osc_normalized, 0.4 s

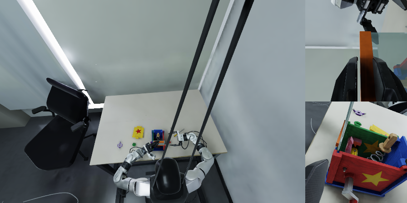R 312 -84 146, 10 95 -29, 94 1 34, 79. L 275 19 192, 42 -91 1, 0 -2 -100, 14. Camera -77 75 1094, 65 -4 -76, -9 -100 -2

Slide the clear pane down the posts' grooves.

[0.000, 0.000, 0.000, 0.000, 0.000, 0.000, -0.91, -0.002, 0.002, -0.045, 0.000, 0.000, 0.000, 0.76]
